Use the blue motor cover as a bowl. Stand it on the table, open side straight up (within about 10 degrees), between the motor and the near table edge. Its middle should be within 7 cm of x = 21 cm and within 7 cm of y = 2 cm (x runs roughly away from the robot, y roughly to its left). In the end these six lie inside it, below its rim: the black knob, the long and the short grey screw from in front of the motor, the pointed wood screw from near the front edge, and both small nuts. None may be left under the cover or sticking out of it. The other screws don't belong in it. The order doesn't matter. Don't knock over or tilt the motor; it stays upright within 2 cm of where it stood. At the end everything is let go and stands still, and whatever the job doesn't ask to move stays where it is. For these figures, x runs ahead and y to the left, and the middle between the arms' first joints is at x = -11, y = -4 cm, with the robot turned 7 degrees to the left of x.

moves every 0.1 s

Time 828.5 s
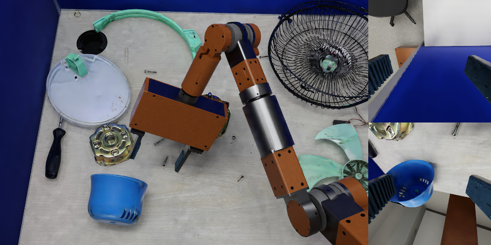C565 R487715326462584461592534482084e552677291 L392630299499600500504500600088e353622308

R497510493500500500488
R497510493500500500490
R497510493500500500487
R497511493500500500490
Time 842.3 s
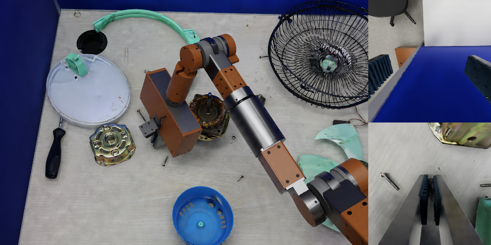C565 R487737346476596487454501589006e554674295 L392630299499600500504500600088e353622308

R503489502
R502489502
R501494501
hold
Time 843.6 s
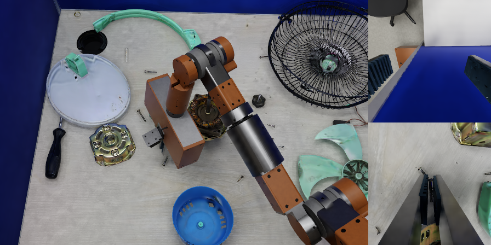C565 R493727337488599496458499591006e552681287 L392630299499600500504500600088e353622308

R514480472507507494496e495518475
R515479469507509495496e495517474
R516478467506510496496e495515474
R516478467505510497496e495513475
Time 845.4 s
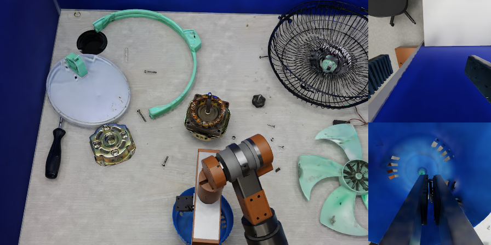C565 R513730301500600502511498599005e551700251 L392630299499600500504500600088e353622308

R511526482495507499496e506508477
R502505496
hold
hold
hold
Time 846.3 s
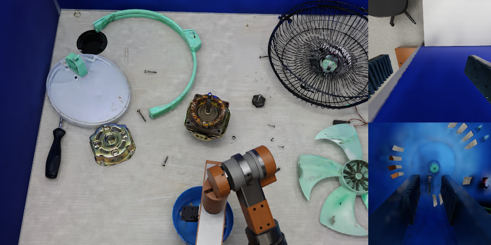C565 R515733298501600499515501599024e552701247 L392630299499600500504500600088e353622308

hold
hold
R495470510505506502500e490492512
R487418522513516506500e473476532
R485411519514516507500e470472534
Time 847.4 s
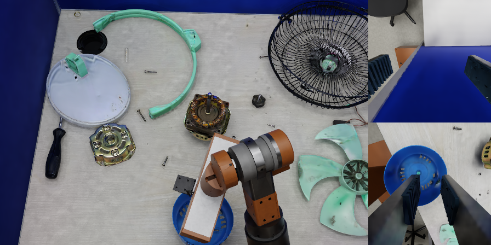C565 R511706305495599514534488593024e545694258 L392630299499600500504500600088e353622308

R516516525497511499500e512503514
R532529546495522498500e523504525
R548537561494530498500e531504534
R559539567493535499500e537502538
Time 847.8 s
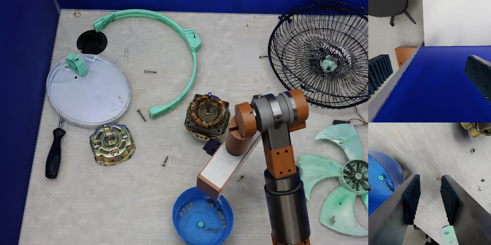C565 R527719326501600507566494575024e554695268 L392630299499600500504500600088e353622308

R564536565493536500500e538498539
R561529557495533501500e536496535
R550521543497527502500e530495527
R532512526498517501500e519496517
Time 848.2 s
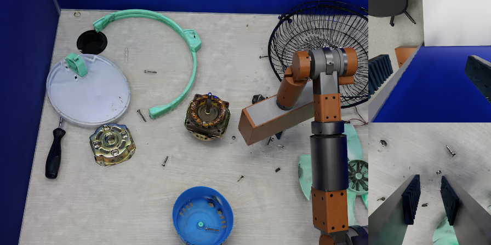C565 R551731347501600500592499539024e568694280 L392630299499600500504500600088e353622308

R513503510499506500500e507498507
R502500502
hold
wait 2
R500504499
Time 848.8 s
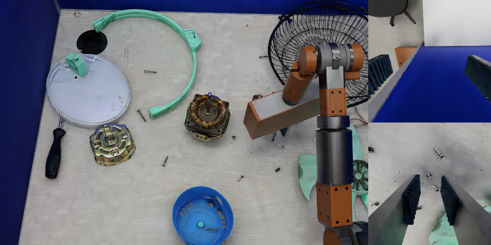C565 R553731348501600500593499536024e569694282 L392630299499600500504500600088e353622308

R499509499
R499511500
R499511499
R500506499
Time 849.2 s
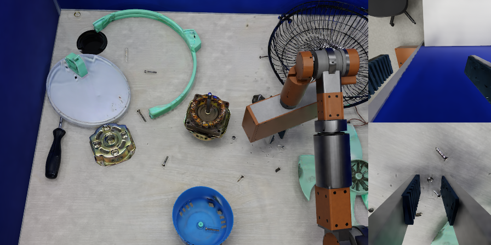C565 R552735348501600500593499536024e569695280 L392630299499600500504500600088e353622308

R500505500
R500507500
R499506499
R500506500
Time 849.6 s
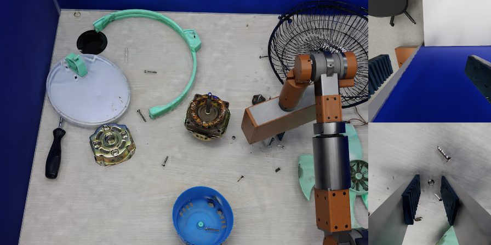C565 R552737348501600500593499536024e570695280 L392630299499600500504500600088e353622308

R500506500
R500505499
R500504500
R500501500500500501477
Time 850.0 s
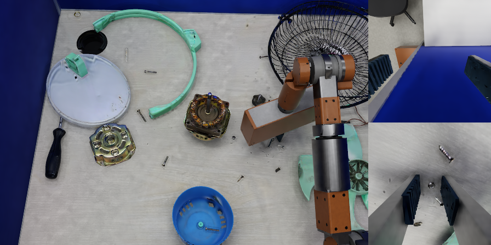C565 R552739348500600500593500537019e570696279 L392630299499600500504500600088e353622308

R500498500500500501477
R500498500500500500486
R500499500500500500494
R500495500500500500494
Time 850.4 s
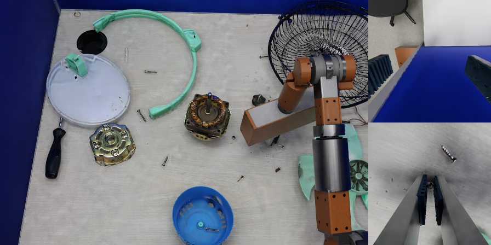C565 R552739348500600499593501536008e570696279 L392630299499600500504500600088e353622308

R500490500500500500494
R500488501
R500489501
R500494500
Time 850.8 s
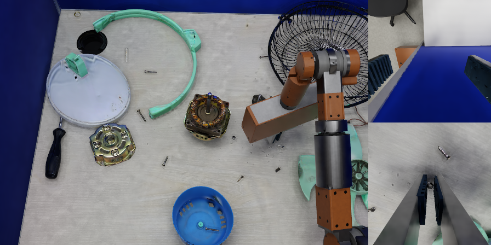C565 R552735348500600499593501536008e570695280 L392630299499600500504500600088e353622308

hold
hold
hold
R491495492500501500494e495500497
R468483469500504500494e482503485
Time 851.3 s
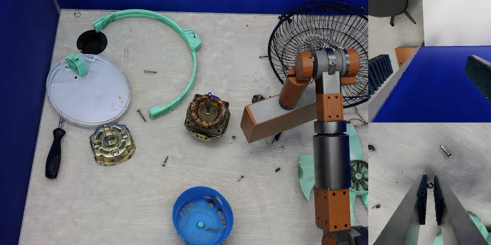C565 R549732345500600500594500534008e567695278 L392630299499600500504500600088e353622308

R443468442501508502494e468504471
R432457423502510504494e460503461
R436453416502510506494e460500459
R449458425501509507494e466497464
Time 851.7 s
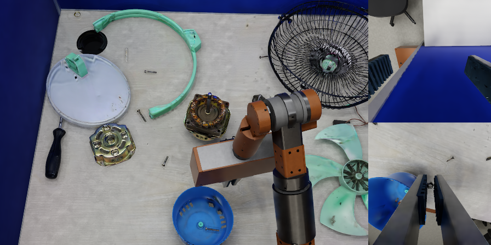C565 R521714313494600502598506519008e552696265 L392630299499600500504500600088e353622308

R470473452500506505494e478497477
R489489482e492498491
R498498497
hold
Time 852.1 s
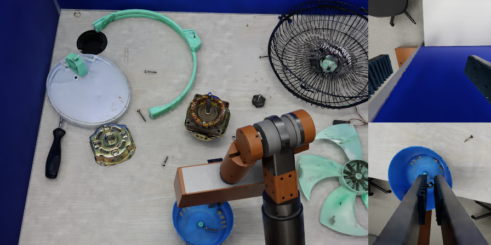C565 R516709304491600502598509516008e548696259 L392630299499600500504500600088e353622308

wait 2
R498514497500500498494e506506494
R492547487500499494494e520518482
R490572473498499492494e529526472
R495562471496500493494e524520476
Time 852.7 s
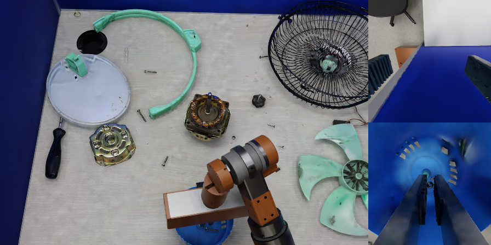C565 R513729298499600501599501516008e555702253 L392630299499600500504500600088e353622308

R500527485497500497494e510508490
R500505497
hold
hold
hold
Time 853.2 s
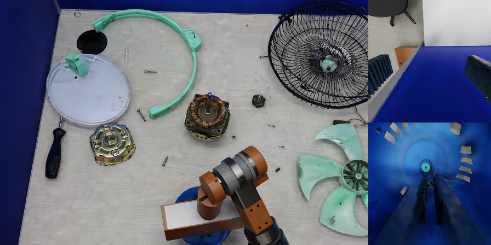C565 R513734295500600499599500516008e557703250 L392630299499600500504500600088e353622308

R500498500500500500520
R500497500500500500520
R500498500501500500513
hold
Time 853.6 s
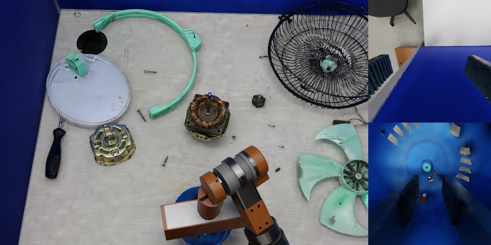C565 R512733295500600500599500516027e556703251 L392630299499600500504500600088e353622308

hold
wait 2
R497484512503505501500e494495509
R493446534511517504500e480482526
R490418544516526508500e471472536
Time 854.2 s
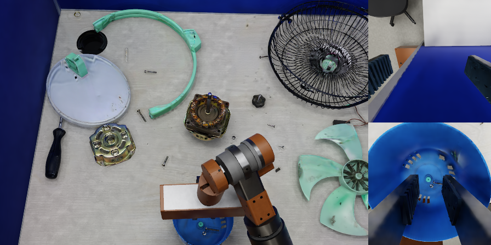C565 R511718304497599510600503498027e553699256 L392630299499600500504500600088e353622308

R491432532513520508500e477476528
R495470513506508504500e490489512
R498494502
hold
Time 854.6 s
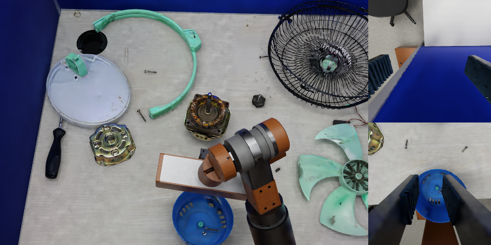C565 R509705311494598520599509486027e548694263 L392630299499600500504500600088e353622308

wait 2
R506508505499504500500e505503500
R521526518497515499500e514508501
R538545530495526497500e524513502
R549555532494531495500e529515502
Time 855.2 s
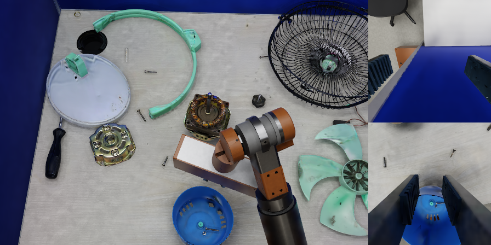C565 R521718319501599515591505458027e554697263 L392630299499600500504500600088e353622308

R550551526495529495500e528513501
R536534516498518497500e519509500
R515513505499506498500e508504499
R502502500
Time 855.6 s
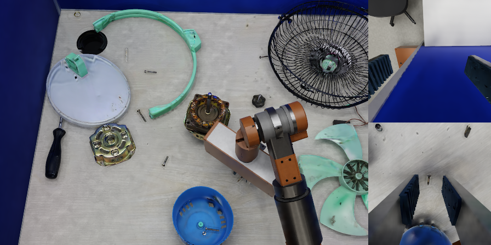C565 R533731325509599511579500439027e561701263 L392630299499600500504500600088e353622308

hold
hold
hold
R500505501
R499509502
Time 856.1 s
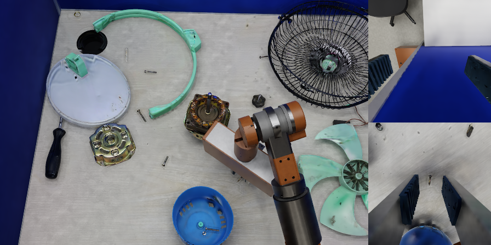C565 R533732325509599511579500439027e561701263 L392630299499600500504500600088e353622308

R499510501
R500510501500501501500
R500506500
R500506500
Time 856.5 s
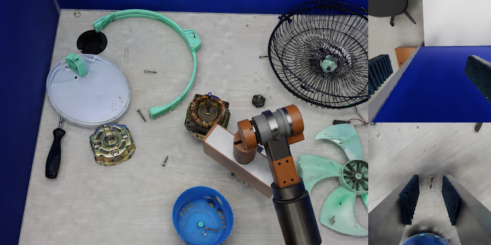C565 R533735326508599511579500438027e562702261 L392630299499600500504500600088e353622308

R501508501
R501506500
R500505500
R500505501
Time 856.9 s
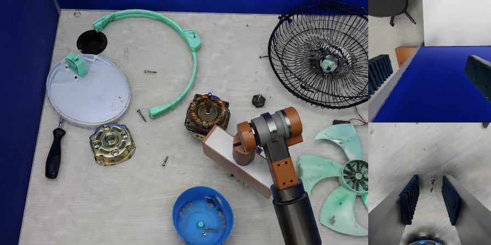C565 R533738326508599511579500438027e562702260 L392630299499600500504500600088e353622308

R501505500
R500504500
R500501500500500500474
R500498500500500500474
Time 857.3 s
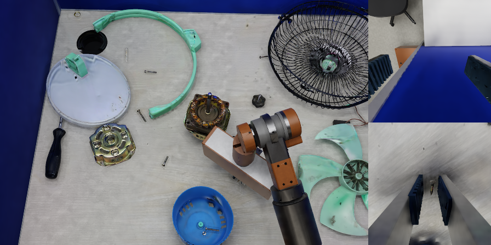C565 R533739326508599511579500438011e562703260 L392630299499600500504500600088e353622308

R500498500500500500484
hold
R500495500
R500490499
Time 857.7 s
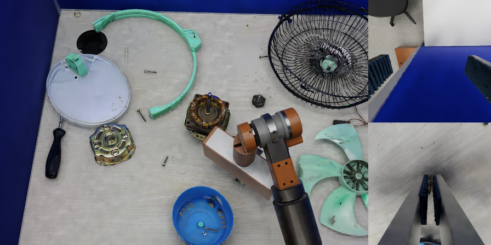C565 R533738325508599510578500438006e562702260 L392630299499600500504500600088e353622308

R499489500
R498489500
R499494500
hold
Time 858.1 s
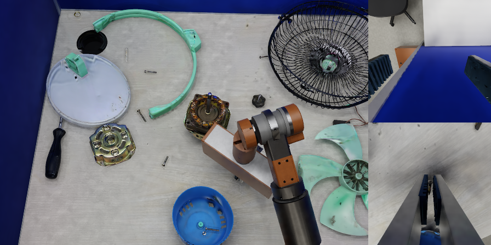C565 R532734325508599510578500438006e561701262 L392630299499600500504500600088e353622308

hold
hold
R494490496501495500496e497498500
R479468487502485502496e488494502
R465447477504475504496e480489504
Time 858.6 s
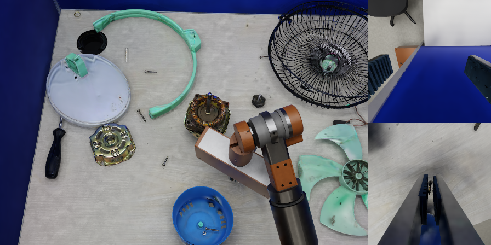C565 R527725321504599513587503451006e558700262 L392630299499600500504500600088e353622308

R462438469506470504496e476487504
R469445468506472503496e478487503
R481465478504482502496e485491502
R493487492502494501496e494496501
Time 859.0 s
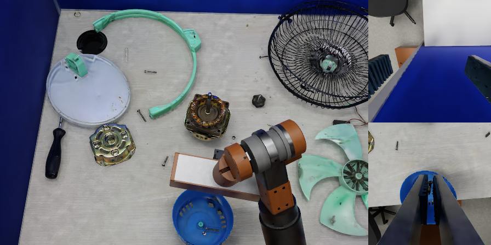C565 R515706310495598519598508484006e551696263 L392630299499600500504500600088e353622308

R498497499
hold
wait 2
R497529488494490496496e507510487
R492584460484472491496e521525462
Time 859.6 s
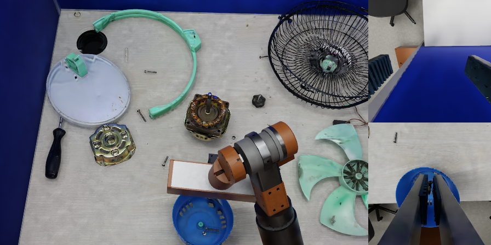C565 R513715307496599513600504497006e552697261 L392630299499600500504500600088e353622308

R495594446481470492496e524527455
R501547468490487496496e512513476
R501509493
hold
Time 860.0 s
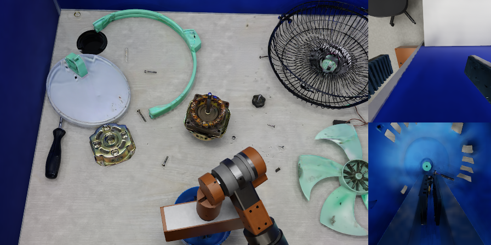C565 R513734295501600499599500516006e557703250 L392630299499600500504500600088e353622308

hold
hold
R500499500500500500522
R500497500500500500522
R500498500500500500514
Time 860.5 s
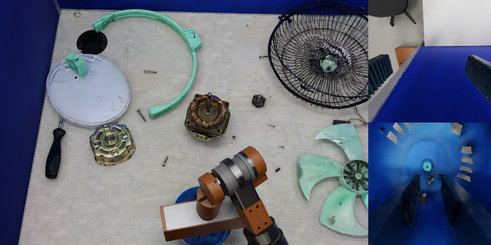C565 R512733295500600499599500516026e557703251 L392630299499600500504500600088e353622308

hold
hold
hold
R494475512502506504500e493493514
R485429531506516511500e479477539
